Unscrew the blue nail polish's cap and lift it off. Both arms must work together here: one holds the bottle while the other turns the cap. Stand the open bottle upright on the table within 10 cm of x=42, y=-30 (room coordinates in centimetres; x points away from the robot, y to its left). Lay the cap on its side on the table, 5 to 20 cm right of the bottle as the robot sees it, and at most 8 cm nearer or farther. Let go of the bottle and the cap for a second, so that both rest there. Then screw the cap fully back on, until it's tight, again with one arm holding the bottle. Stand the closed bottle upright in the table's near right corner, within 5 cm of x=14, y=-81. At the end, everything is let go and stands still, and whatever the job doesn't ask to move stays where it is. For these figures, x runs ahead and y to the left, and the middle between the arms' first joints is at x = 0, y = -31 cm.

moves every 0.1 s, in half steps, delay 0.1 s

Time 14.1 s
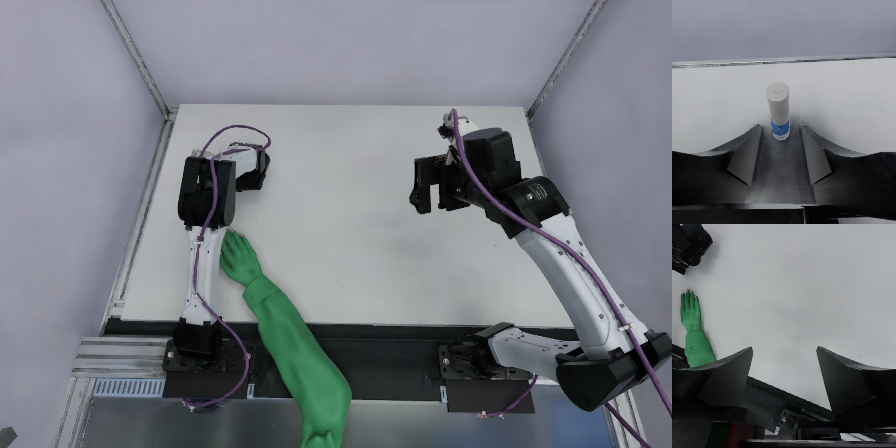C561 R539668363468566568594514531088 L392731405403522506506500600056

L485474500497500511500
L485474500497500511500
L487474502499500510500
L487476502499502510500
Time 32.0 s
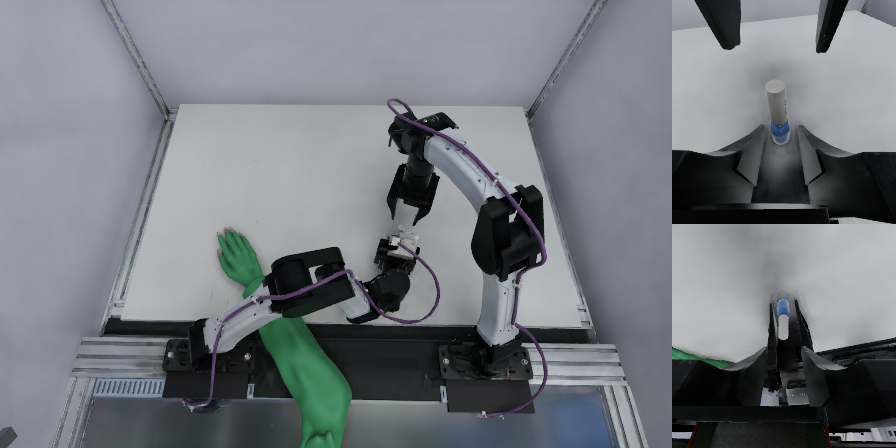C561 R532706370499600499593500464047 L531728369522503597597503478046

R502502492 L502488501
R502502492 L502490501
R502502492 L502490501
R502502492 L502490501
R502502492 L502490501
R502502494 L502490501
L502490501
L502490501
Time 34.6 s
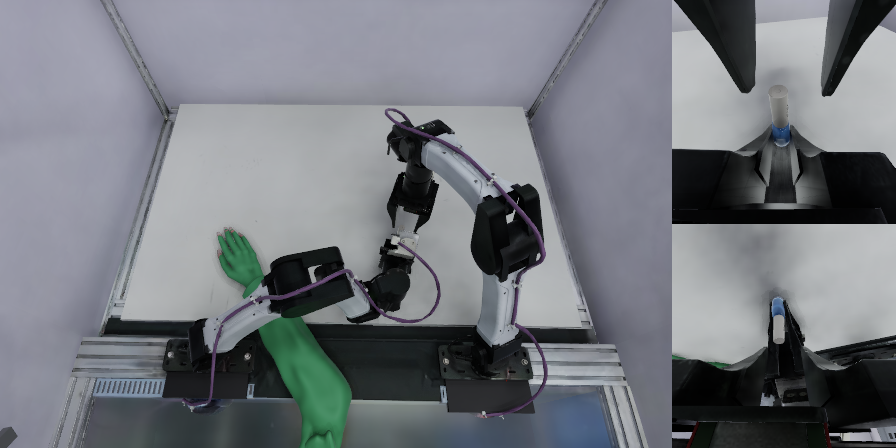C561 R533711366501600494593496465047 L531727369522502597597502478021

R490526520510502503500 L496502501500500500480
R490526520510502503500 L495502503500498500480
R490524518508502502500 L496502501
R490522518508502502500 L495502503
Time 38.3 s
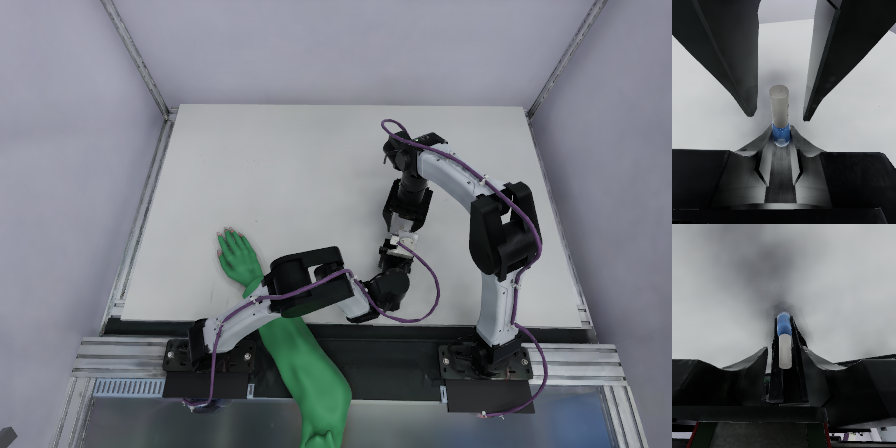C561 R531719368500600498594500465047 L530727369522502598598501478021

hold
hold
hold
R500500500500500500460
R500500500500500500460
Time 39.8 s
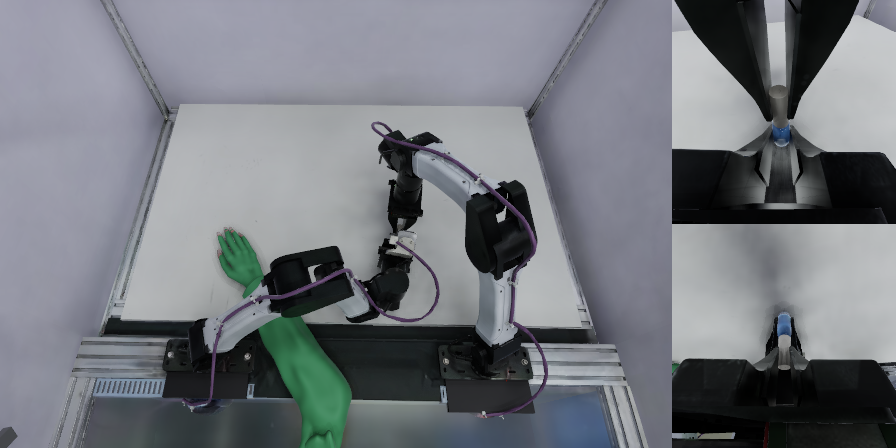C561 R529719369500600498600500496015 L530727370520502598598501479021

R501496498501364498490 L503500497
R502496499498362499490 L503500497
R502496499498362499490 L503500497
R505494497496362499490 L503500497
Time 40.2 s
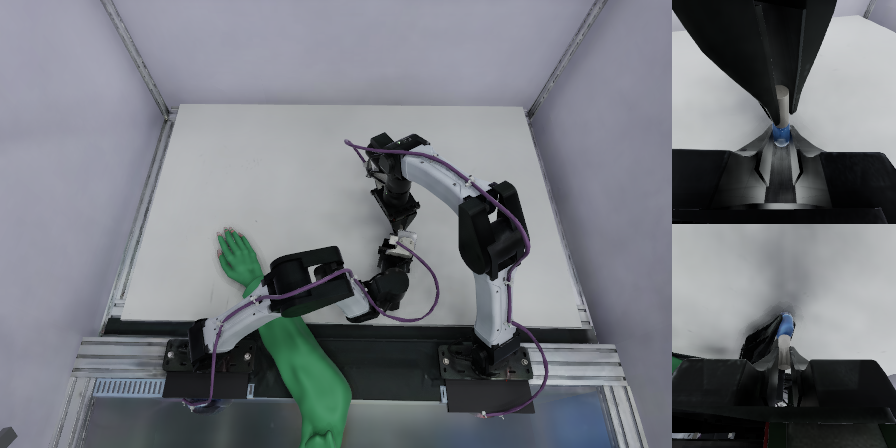C561 R529719369500600499588500547015 L530727370521502598598501479021

R505494497496362499490
R507494498496362499490
R507496496498382499490
R506496495500400500490
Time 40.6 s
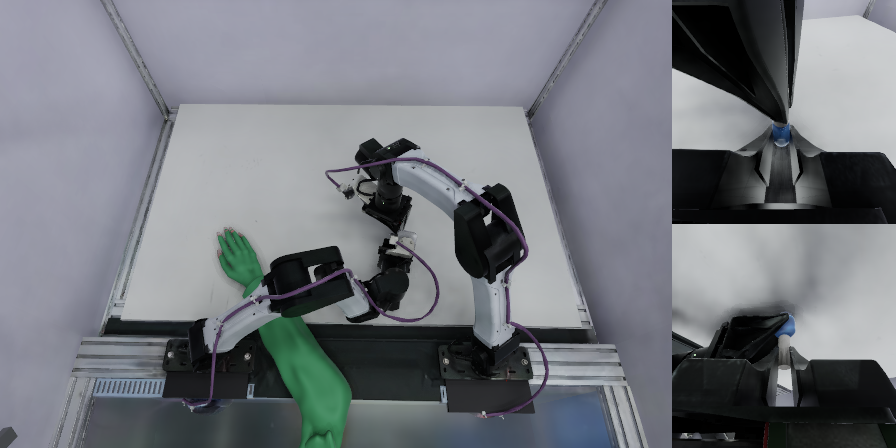C561 R528719368501600498545502589015 L530727370521502598598501479021

R507490498500434500490
R507484498498458499490
R507462498498476499490
R506440500500484500490
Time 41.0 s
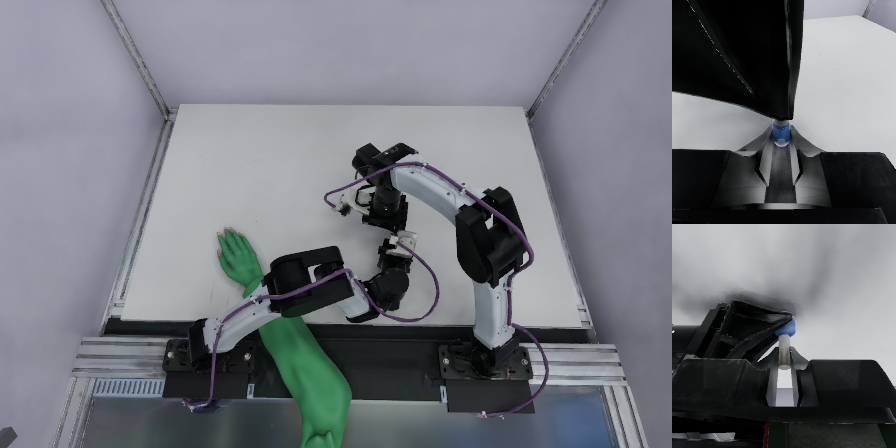C561 R528718368502600497515502599016 L530727370521502598598501479021

R506420500499490502490
R506408500501492502490
R508420494499494502490
R511436491498494499490
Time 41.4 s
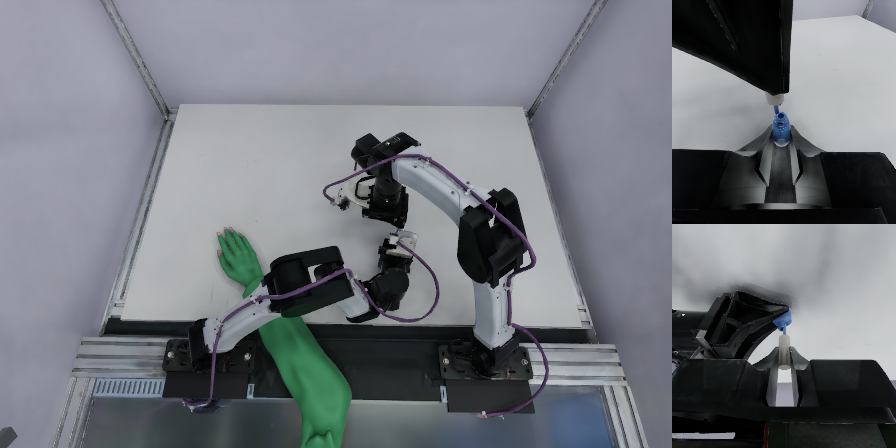C561 R527711369501600498513501599016 L530727370521502598598501479021

R512454489496494499490
R511466491
R509474492
R508480494
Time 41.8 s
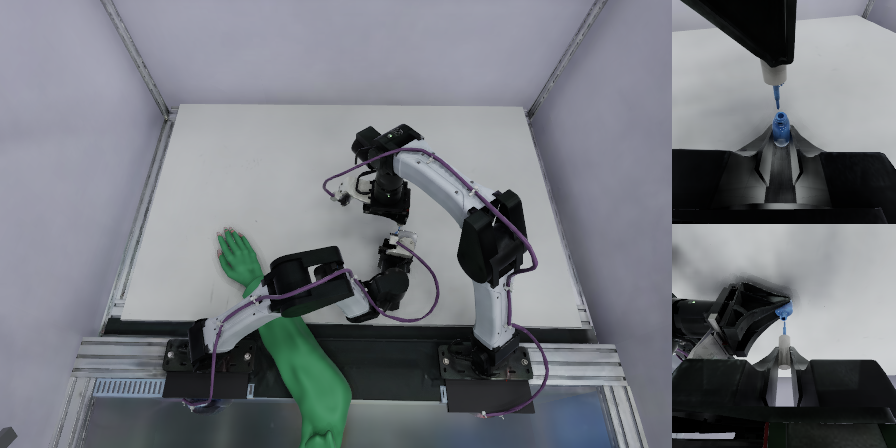C561 R527706368502600497513502599016 L530727370521502598598501479021

R505480497
R504480499
R504480499
R504480499
R504480499
R504480499
R504480499
R504480499
R504480499
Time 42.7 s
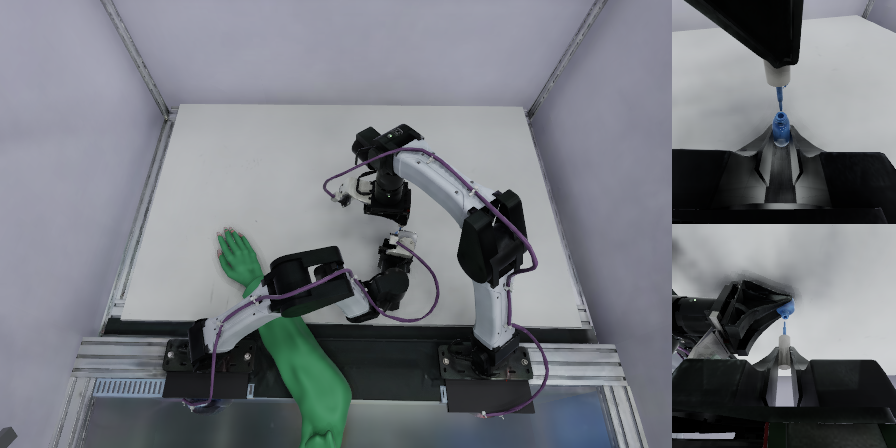C561 R528706368503600496512503599016 L530727370521502598598501479021

R504482501
R502484501
R502488501
R501488498
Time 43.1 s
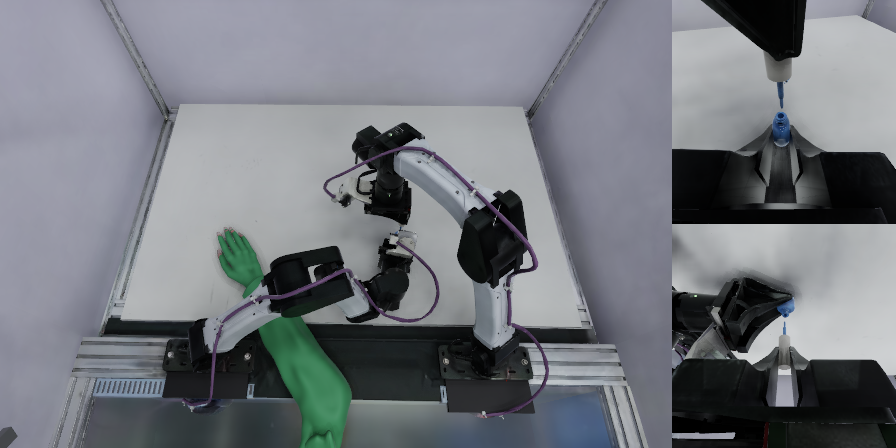C561 R528705368503600496510504599016 L530727370521502598598501479021

R502490501
R502488501
R502490501
R500488500
R500490500
R500490500
R500488500
R500490500
R503490505504502507490
R505492510507504512490
R510496522510506522490
R511500533513508533490
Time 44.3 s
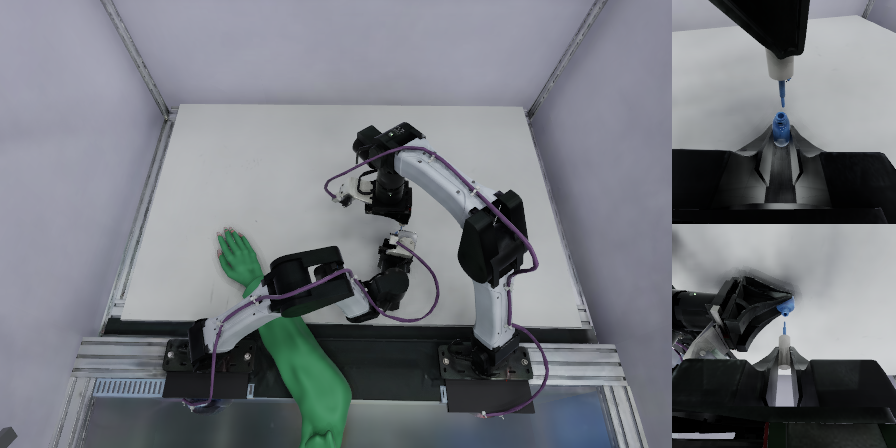C561 R529705368502600497510503599016 L530727370521502598598501479021

R514506544516510544490
R509510553520510552490
R503512559522508559490
R497512566525508562490
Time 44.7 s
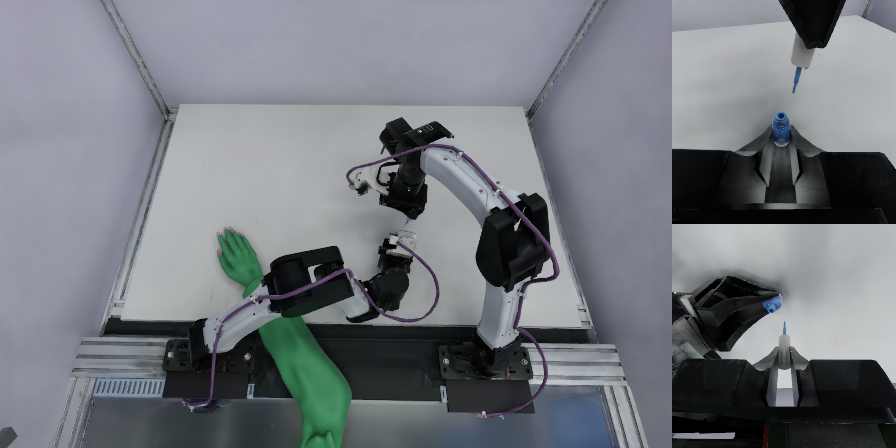C561 R535707374484599503519500598016 L530727370521502598598501479021

R491510570527506564490 L500490500
R489508572529506565490 L499478502
R485504571529506565490 L493460510
R482502568530504566490 L484442518
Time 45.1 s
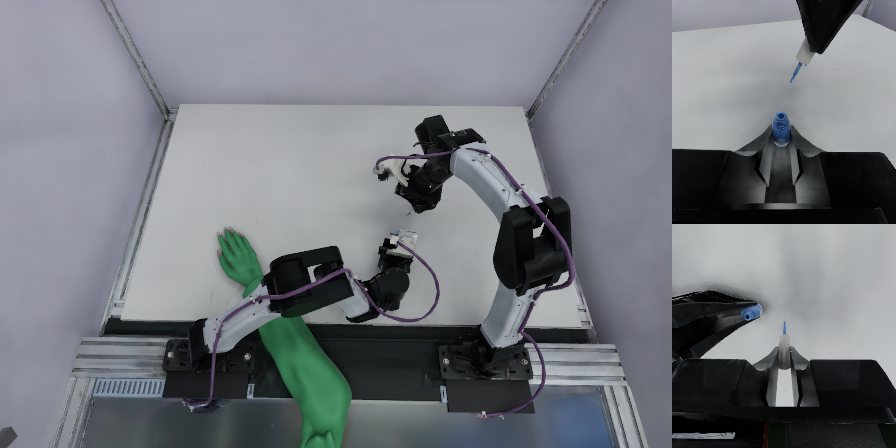C561 R539710381463592511526499597016 L530727369521503598598503479021

R475500561530504566490 L468436538
R470498558533504564490 L452434561502500492490
R467490547528502552490 L457448560503500490490
R464486543529502548490 L451466565502500492490
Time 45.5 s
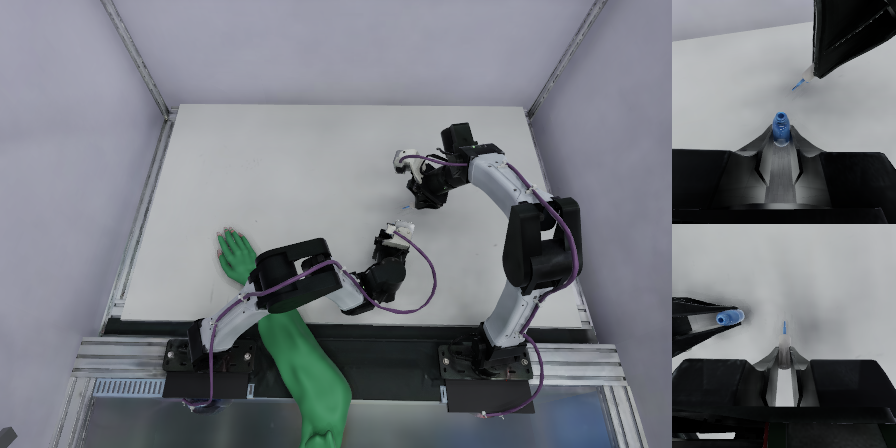C561 R540715387443580521532498595016 L525721374520504598598505479021

R465482542527504548490 L455476560502504492490
R468488536525506549490 L454476561503506490490
R473490536524506551490 L448470570504504487490
R475490541526508554490 L448464574507504483490
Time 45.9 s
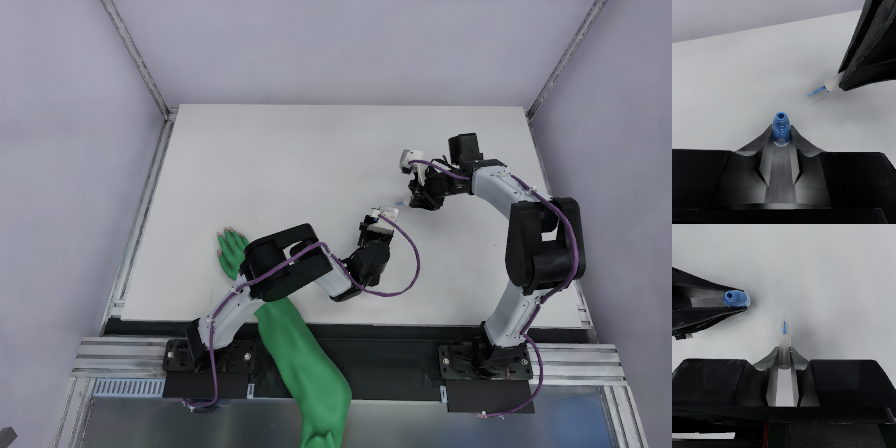C561 R538718390432567529536496593016 L516724383519508598598508480021

R475488536525506549490 L463460562510506482490
R472494538524506553490 L472468552510506480490
R473500540525506557490 L479476544512506481490
R475512541523508561490 L489492530511506483490
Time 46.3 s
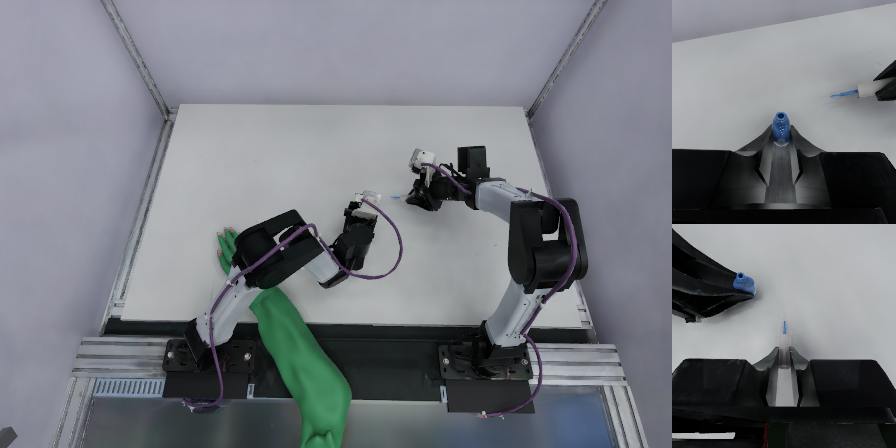C561 R536719394422550539542496590016 L508725392519509598598507480021

R478512537525508564490 L494510521509504484490
R478504537530506561490 L497520511508504488490
R481492536533504556490 L500516506507504490490
R484482526530502545490 L500496508508502488490
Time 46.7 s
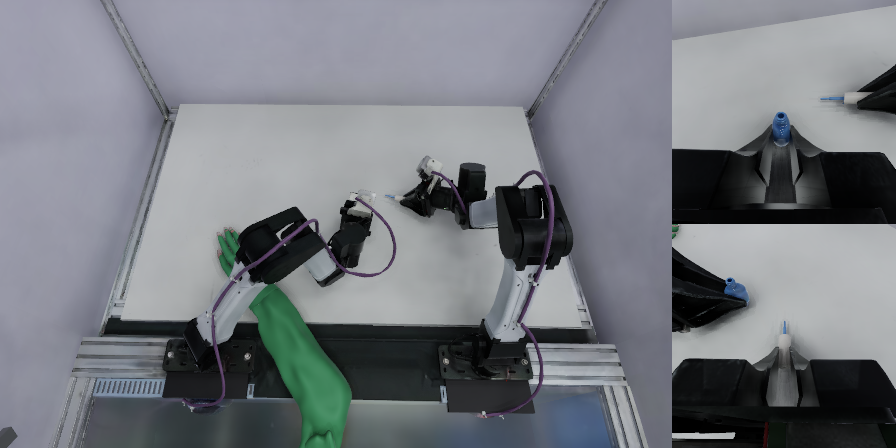C561 R534728399417529547550503587016 L507727395521507598598505479021

R490484514525500535490 L500496508505502489490
R493482504522498525490 L498496508505500491490
R494482500520498518490 L498498508505500491490
R497492497514498515490 L498498508505500491490
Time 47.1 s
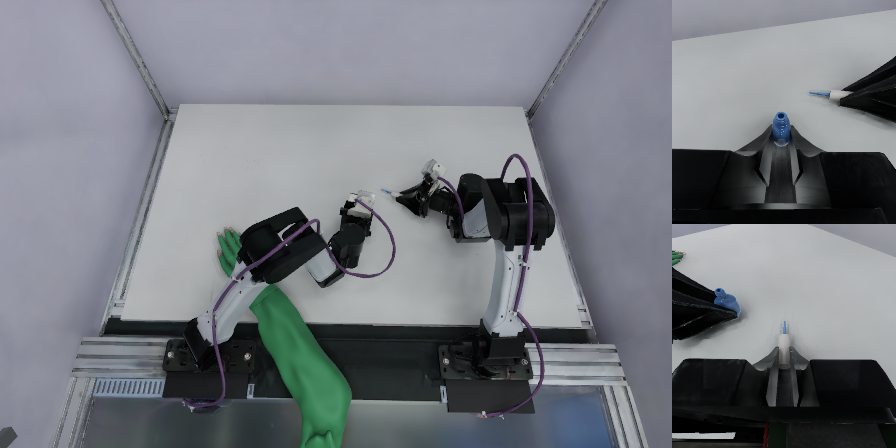C561 R533730403415513551552504585016 L507727395521506598598504478021

R498498493511498512490 L498498508505500491490
R498502493510496509490 L498496508505500491490
R498504491508496507490 L498496508505500491490
R500506492507496506490 L498496508504500493490
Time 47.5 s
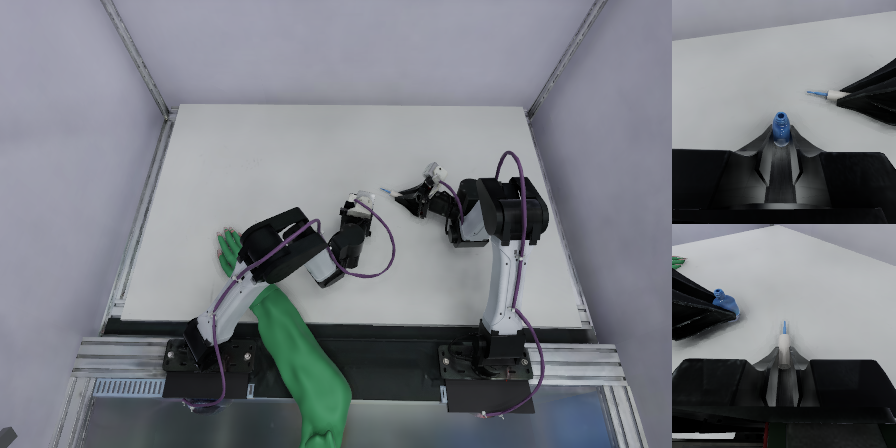C561 R533731403415508552552503585016 L507727395521505598598504478021

R500506492503498505490 L498496508504500493490
R500506494 L498496508504500493490
R500504494 L498496508504500493490
R500506494 L496496507504500495490
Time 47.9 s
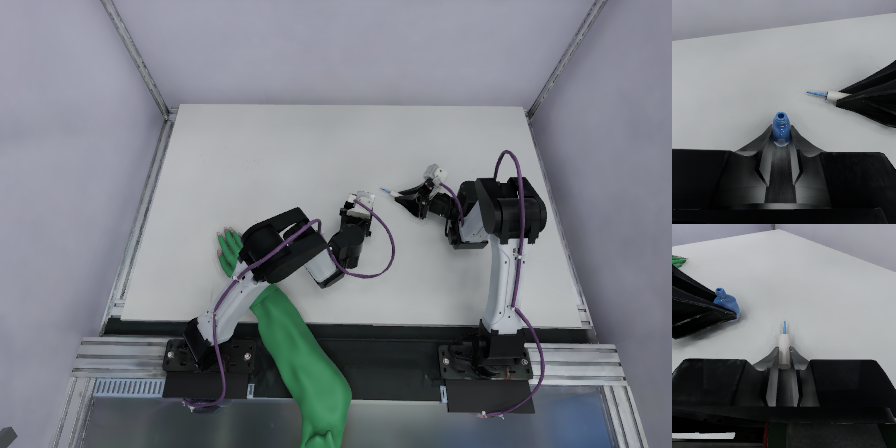C561 R533731403414507551551501586016 L507727395521505598598503478021

R500506494 L496498507502500494490
R500504494 L496498507502500494490
R502506494 L496496507502500494490
R502506494 L496498507502500494490
R502506494 L496498507502500494490
R500506494 L496498505502500494490
R500506494 L496498507502500494490
R500504494 L496496507502500494490
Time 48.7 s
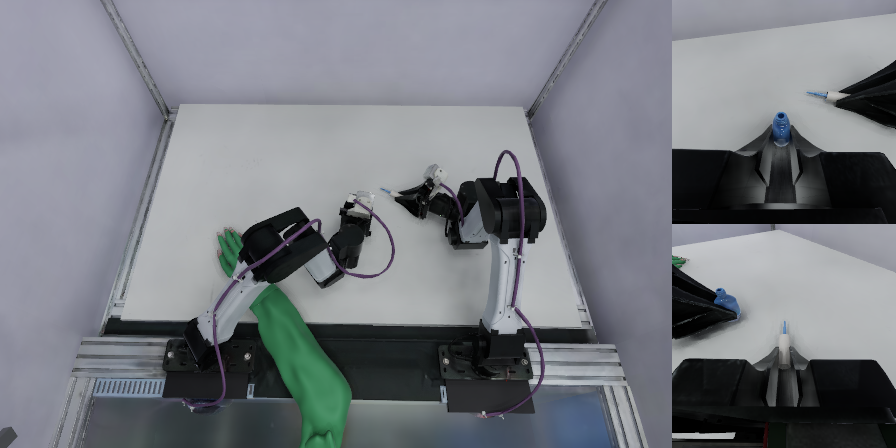C561 R533731403414506551552501586016 L507727395522505598598503478021

R500504494 L496496505502500494490
R500504494 L496498505502500494490
R500504494 L496498505502500494490
R500502494 L496496505502500494490
R500502494499498502525 L496498505502500494524
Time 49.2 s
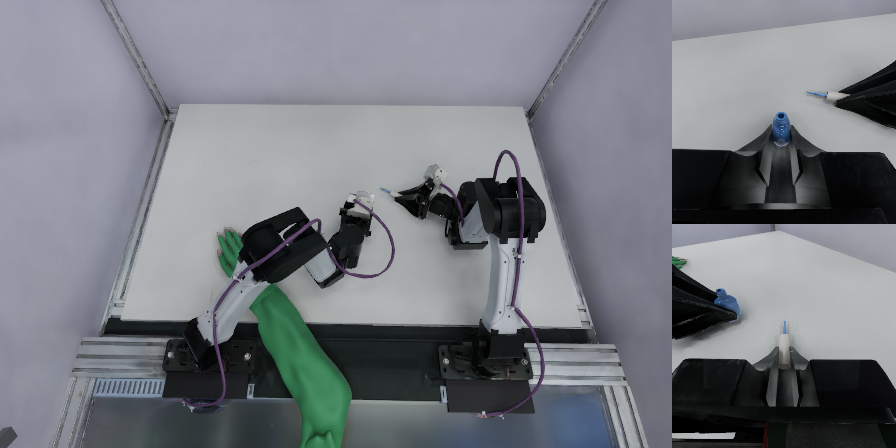C561 R532731403414506551552501586016 L507727395522505597598503478021

R500502494499498502525 L496496505502500494524
R500502494500498500523 L496496505502500494522
R501502496 L496498507502500494500
R503502497 L496498507502500494500
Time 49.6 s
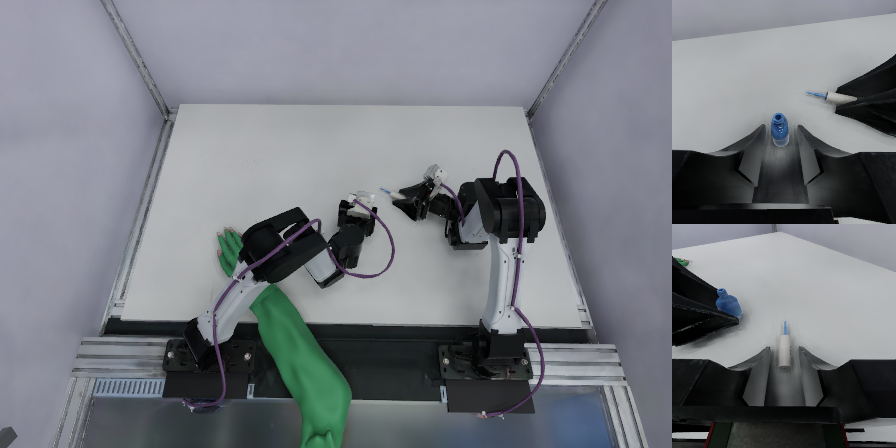C561 R532731403414505551551502586040 L508727395522505597598503478044

R503502497 L496498507502498494500
R501504496 L496498505502498494500
R501502496 L496498505502498494500
R501504496 L496498505502498494500
R501502496 L496496505502500494500
R501502496 L496498505502498494500
R501502496 L496496505504498495500
R501502496 L496496505
R503502497 L496496505504500495500
R501502496 L498492506504500493500
R501502496 L498490506504498493500
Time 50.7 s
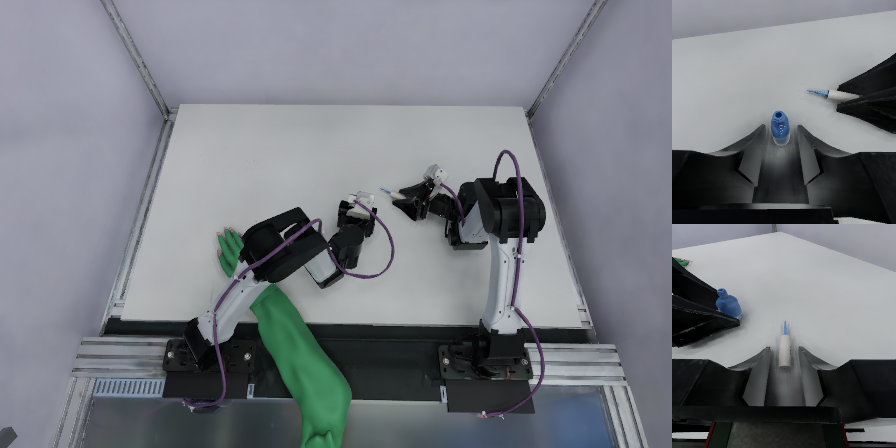C561 R532731403414505551551502586040 L507728395522505597597503478044

R501502496 L498490506504500493500
R501502496 L498490506504500493500
R501502496 L498490506504498493500
R501502496 L498490506504500493500
R501502496 L498490506504500493500
R501504496 L498490506504500493500
R501502496 L498490506504498493500
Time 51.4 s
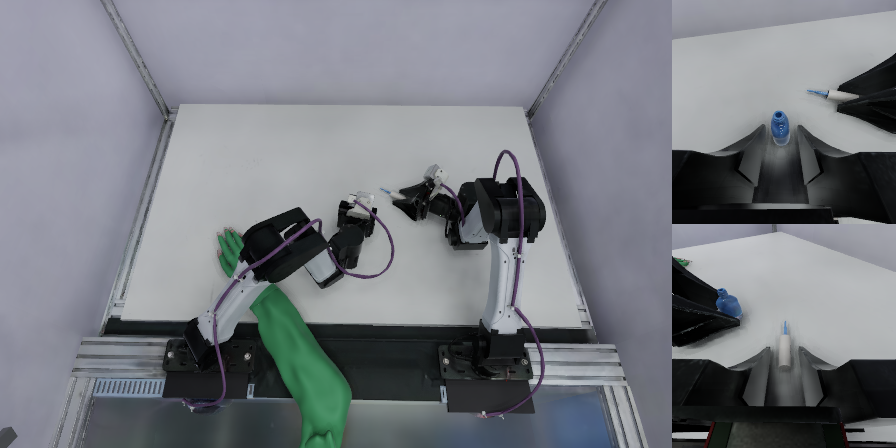C561 R532731403414505551551502586040 L507728395522505597597503478044

R501502498 L498490506504498493500
L498490506504500495500
L498490506502500494500
L498490506502500494500
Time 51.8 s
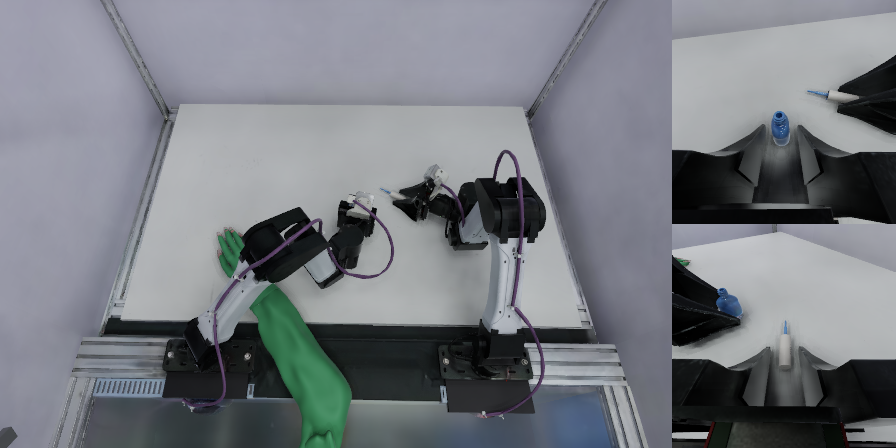C561 R532731402414505551551502586040 L507728395522505597598503478044

L499490504
L501490502
L501490502
L501490502
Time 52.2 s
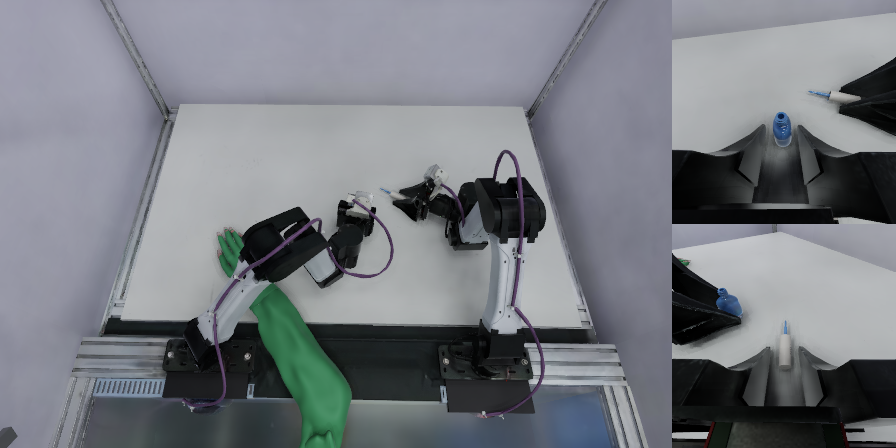C561 R532731402414505551551502586040 L507728395521505598598503478044

R501502498500500500460 L501490502504500495460
R501502498500500500460 L501490502504500495460
R501502498499500502474 L501490502504500495470
R498502499498500501485 L501490502502500494480
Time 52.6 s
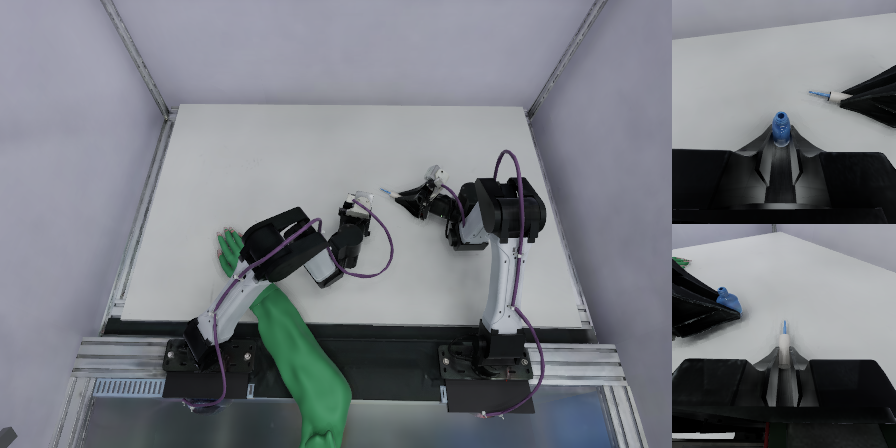C561 R533731402414505551551501586015 L507728395522505598598503478021

R498502499498500501485 L501490502502500494480
R498502499500500500485 L501492502502500494480
R498490499499498498490 L501480502
R498478499497498495490 L501470502
R499458496493496488490 L509452492
R500438492492494479490 L517434484
R501424490491492468490 L536426463
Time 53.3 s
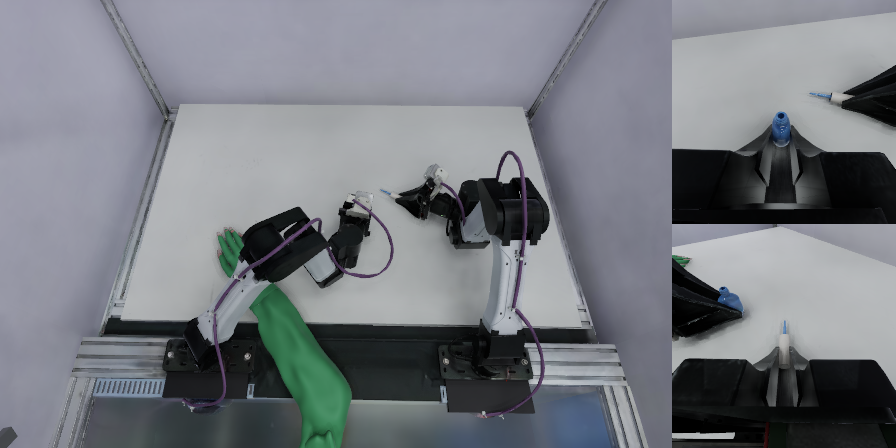C561 R533730402414509550551503586015 L507728395521505598598503478021

R502424486493490462490 L553428443504500495490
R502454488491492466490 L548448443
R504476487488492465490 L551468440
R501492482484492464490 L550472446501494496490
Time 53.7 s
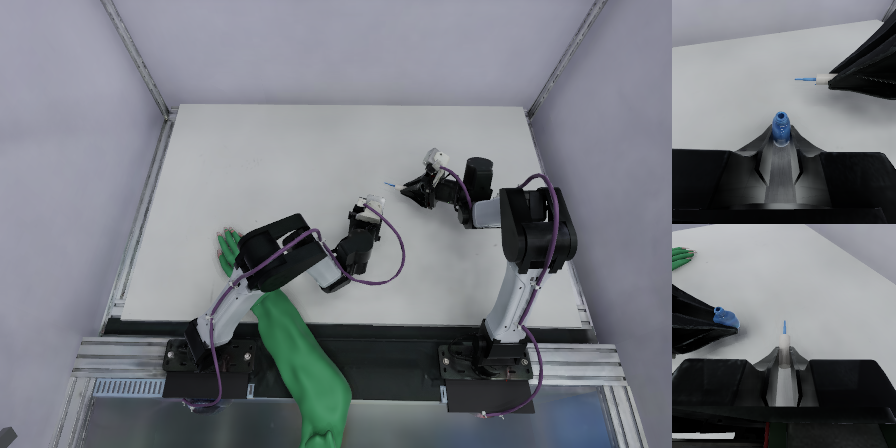C561 R534718400415523547547498588015 L514722387525504597597503475021

R500486479486492464490 L552468447502492492490
R498464480491490460490 L560474439502494492490
R496454478494488458490 L562486431502496494490
R498456480495488461490 L550496444499494496490
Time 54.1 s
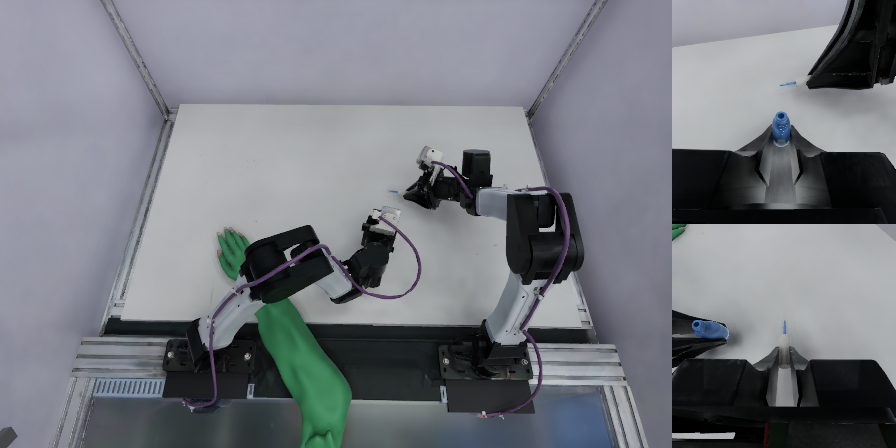C561 R536718397418541541544499590015 L522720379525503597597503475021

R499456475492488458490 L539516453499492498490
R503458468489488453490 L532530462498492499490
R504452466488486448490 L520540475498492499490
R505444462489484447490 L513544483499494498490
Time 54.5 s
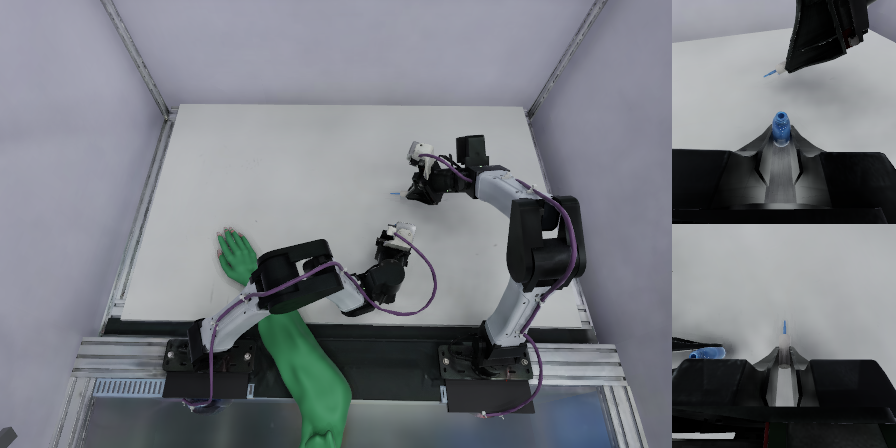C561 R536715394426558533539497592015 L529722371524503597597503476021

R504448457488486444490 L507530492499494496490
R505454449486486443490 L510512495500496492490
R498464443484486443490 L512498495501498490490
R493470439484486443490 L510498495500498492490
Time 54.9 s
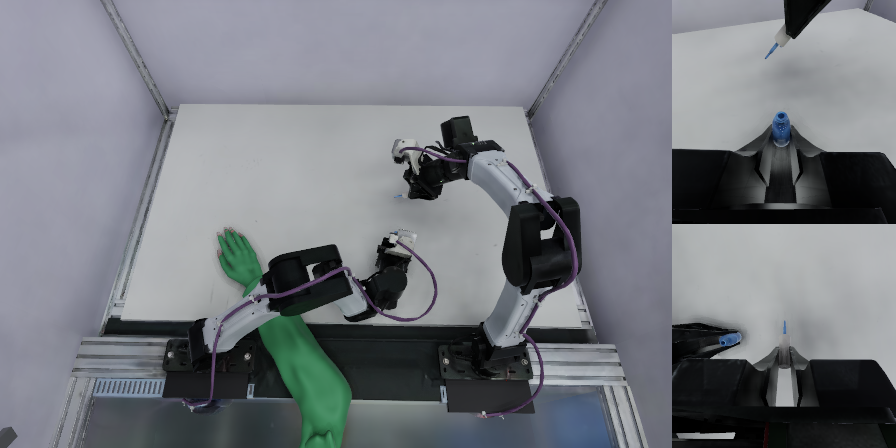C561 R535710390440577524531495595015 L529728370522503597597505478021

R489478438484486441490 L510498495500498494490
R487486438484488441490 L510498495
R489494440482490440490 L510498495
R493496441480492440490 L508498494
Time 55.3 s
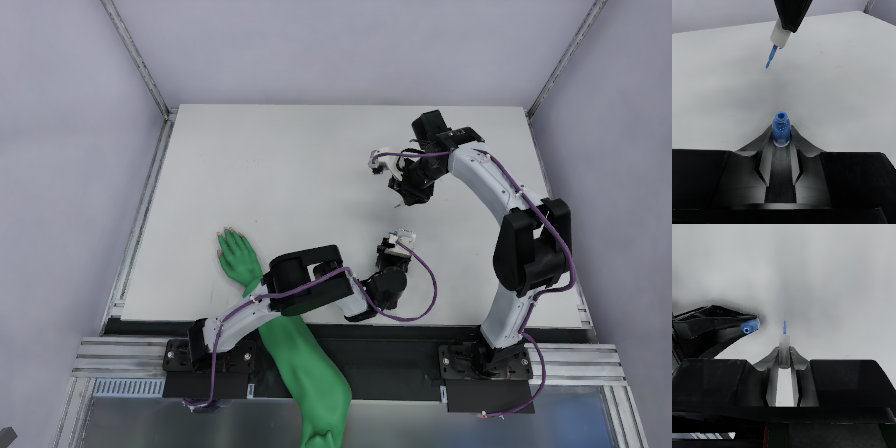C561 R532706382460591513521495598015 L529728370522503598597504478021

R500494458486498456490 L510498495
R501488461489498459490 L507498496
R503486463490500464490 L507498496
R497482468492498464490 L507498496
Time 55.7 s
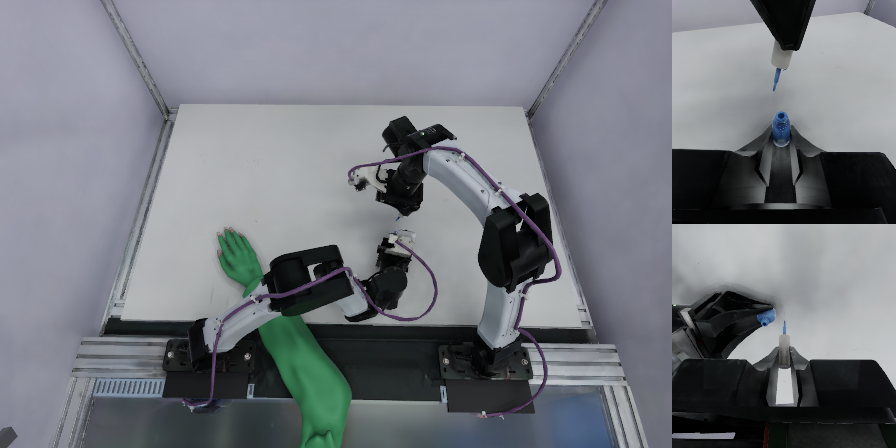C561 R530707375482598504514499599015 L529728370521503598598503478021

R493486475493500473490 L507498496
R497486476495500475490 L507498496
R500486479496502478490 L506498495
R496484480497500476490 L508498494
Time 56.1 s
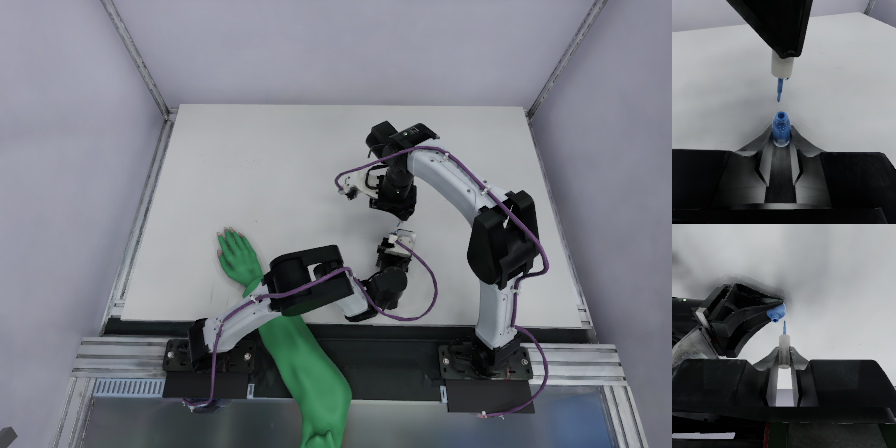C561 R529707372493600500512501599015 L529728370521503598598502479021

R492484479496500478490 L506498495
R493486483498500480490 L506498495
R495484482499500483490 L505498497
R496484484499500483490 L505498497
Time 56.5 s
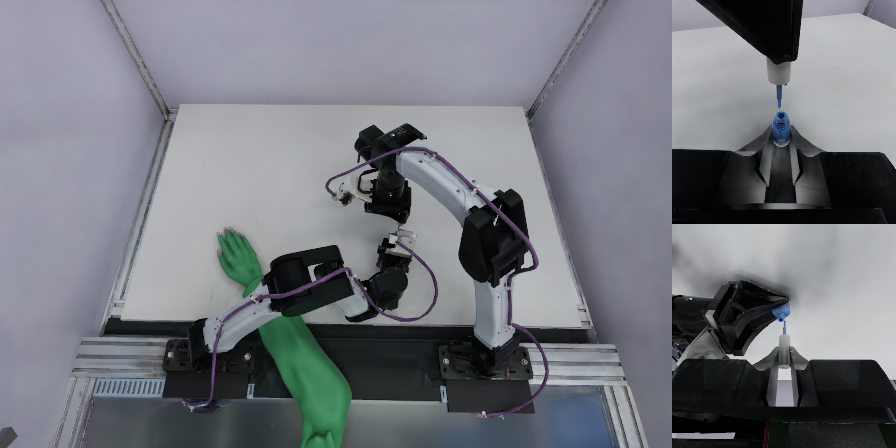C561 R528707369500600497510503599015 L529728370521503598598502478021

R496484486500500485490 L505498497
R496486493501500490490 L503500497
R500486494500502492490 L503500497
R499486496502502494490 L503500497
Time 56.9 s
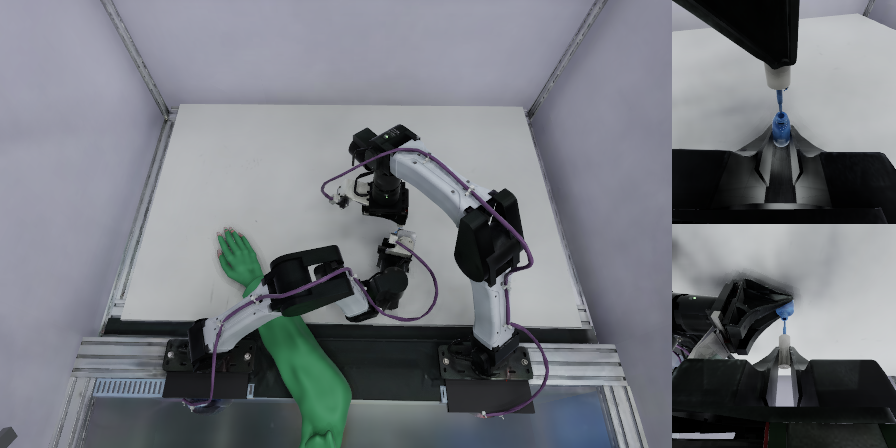C561 R527707368504600496509503600015 L530728370521502598598502479021

R499486498502502494490 L503500497
R498486499504502495490 L503500497
R498486499504502495490
R496488499
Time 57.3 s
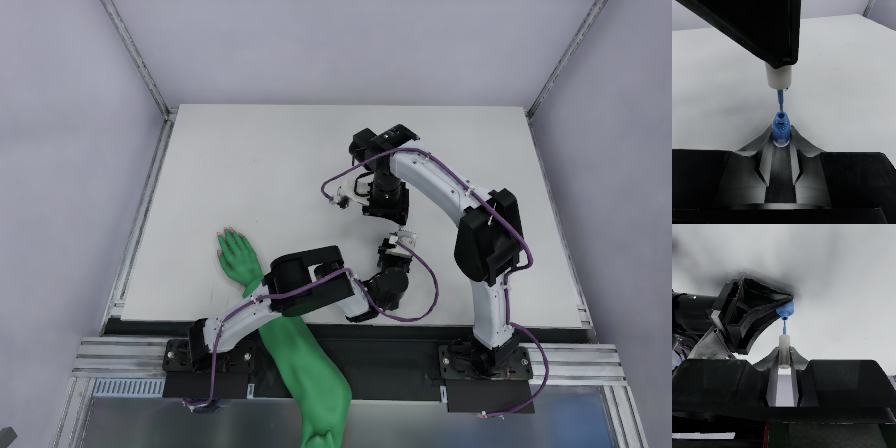C561 R527707368505600496510504599015 L530728370521502598598501479021

R496488499
R496486499
R497486497
R497488497
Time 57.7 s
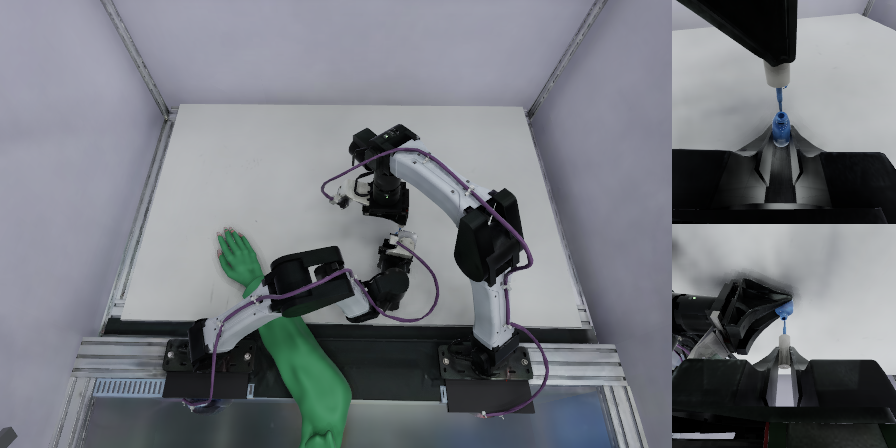C561 R527707368505600496510504599015 L530728370521503598598502479021

R496488499
R496496499
R497504497502500494490
R497514495500500492490
R497522495500500492490
R497528497500500492490
R494526498502500492490
R492518500504500495490
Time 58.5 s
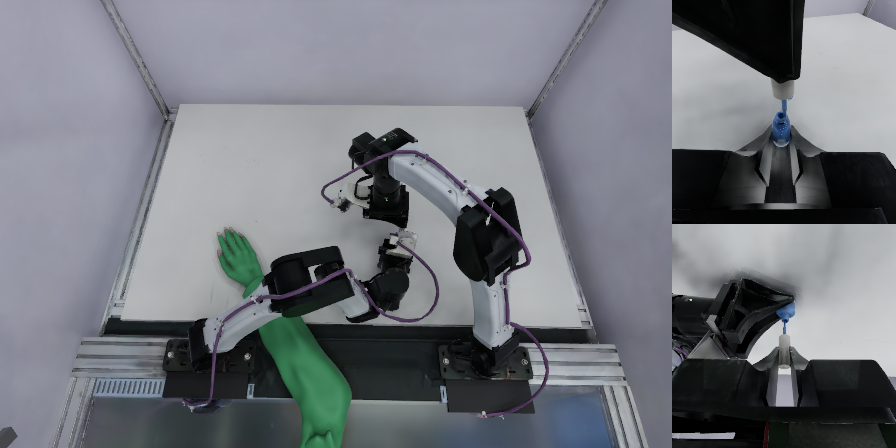C561 R528710367507600494510505599015 L530728370521503598598502479021

R492516500504502495490
R492516498504502495490
R494518498504502495490
R494514498502500494490
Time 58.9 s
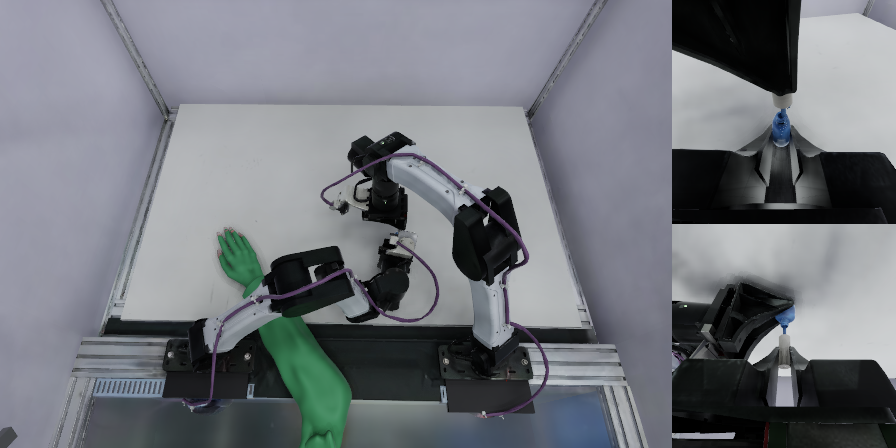C561 R528712367507600495510505599015 L530728370521503598598502479021

R494508498504500495490
R494504500504500495490
R494500498504500495490
R494500498
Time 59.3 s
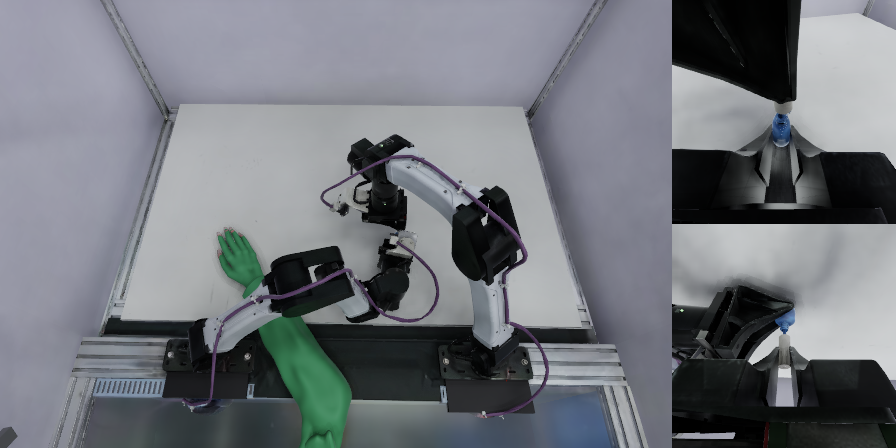C561 R528714368507600495510505599015 L530728370521503598598502479021

R495500496
R495500496
R495500496
R495500496
R495500496
R495500496
hold
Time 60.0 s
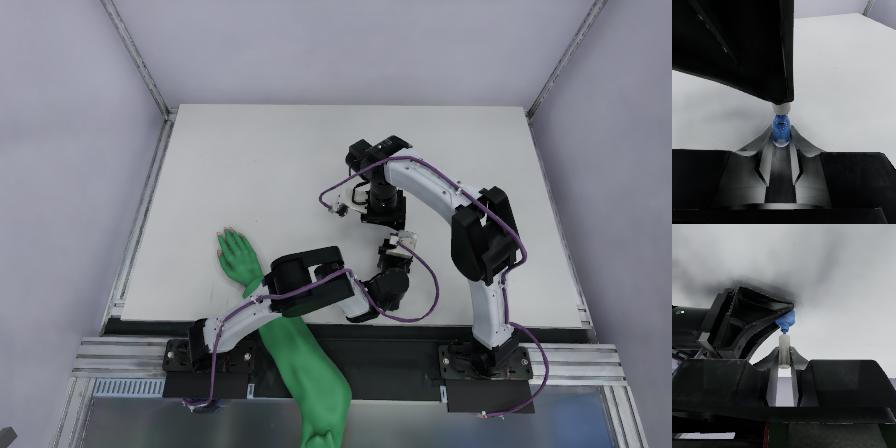C561 R527714367508600496510504599015 L530728370521503598598502479021

hold
hold
hold
hold
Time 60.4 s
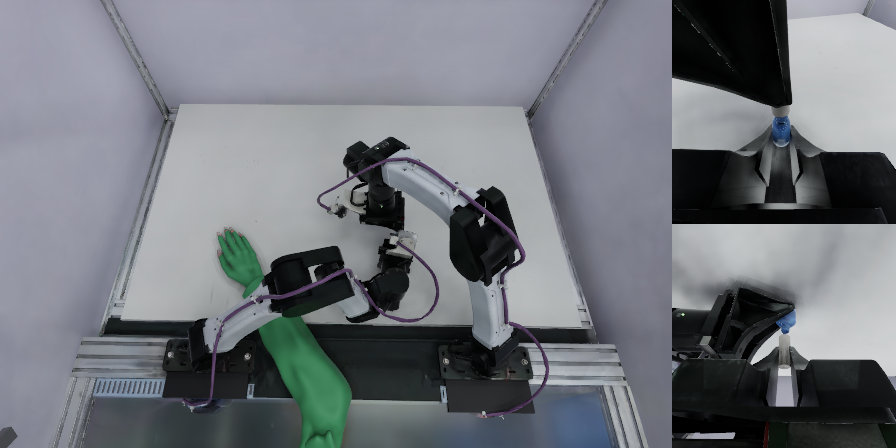C561 R527714367510599496511503599015 L530728370521503598598502479021

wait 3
R499504502
R501508502
R501518502
R501526502
R501526502
R501528502
R499526504
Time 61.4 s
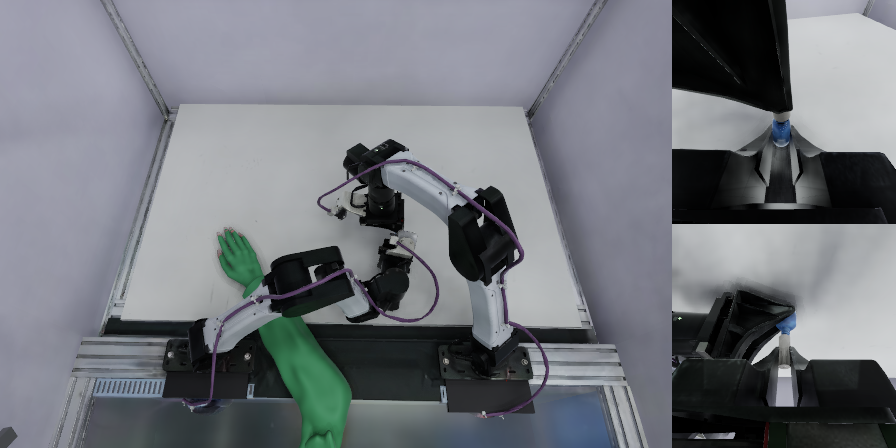C561 R527716367510599496511503599015 L530728370521503598598502479021

R501528502
R501524502
R501524502
R501524502
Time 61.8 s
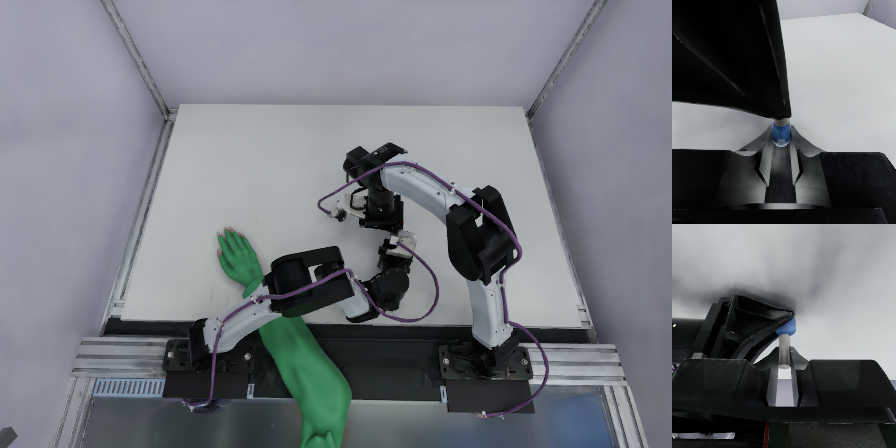C561 R527718367510599496511503599015 L530728370521503598598502479021

R501524502
R501524502
R501524502
R501524502
R501524502
R501524502
R501524502
R501524502
R501524502
R501524502
R501524502
R501524502
R501524502
R501524502500516500490
R501524504500532500490
R501524504499546502490
R502522507498554501490
